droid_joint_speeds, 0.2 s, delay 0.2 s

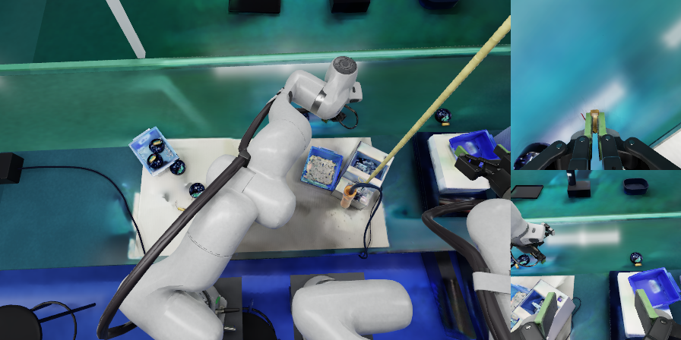R joints 2 -56 -58 -154 -2 155 -53, 351 -542 380, 83 1 -56, 1 -100 -1, 91. L joints -35 67 -4 -52 4 122 6, 643 -277 9, 4 -3 -100, -66 -75 0, 9. Camera 63 -5 1114, 33 0 -95, -3 -100 -2

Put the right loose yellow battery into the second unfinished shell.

[0.00, 0.00, 0.00, 0.00, 0.00, 0.00, 0.00, 0.00, 0.03, -0.27, -0.01, -0.21, -0.01, -0.07, 0.02, 1.00]
